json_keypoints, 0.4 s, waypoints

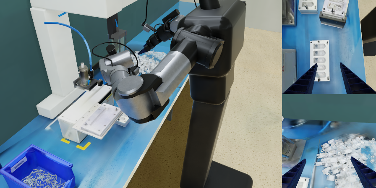R 434 -221 164, 78 12 -61, 17 -98 2, 103. L 263 190 110, 2 -46 -89, -100 -4 0, 55. Camera -213 960 798, 39 -71 -58, -88 -48 0
{"right": {"points": [340.3, -235.9, 236.9, 423.7, -160.6, 162.2, 445.0, -282.1, 165.3]}, "left": {"points": [260.3, 244.5, 217.2, 225.2, 188.3, 110.3, 300.2, 191.3, 110.5]}}

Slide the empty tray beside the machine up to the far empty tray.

{"left": {"points": [266.9, 209.0, 184.8, 239.0, 188.3, 66.4, 295.9, 189.9, 66.4]}}
